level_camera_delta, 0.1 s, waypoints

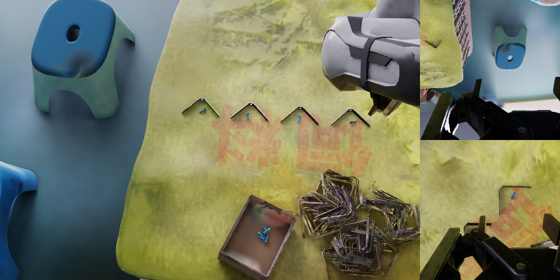R 279 856 493, -1 100 1, 64 1 -77, 73. L -337 556 304, 4 88 48, -100 1 8, 88. Camera 950, 0 90 43, 100 0 0

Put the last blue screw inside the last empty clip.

R504482492498499498515
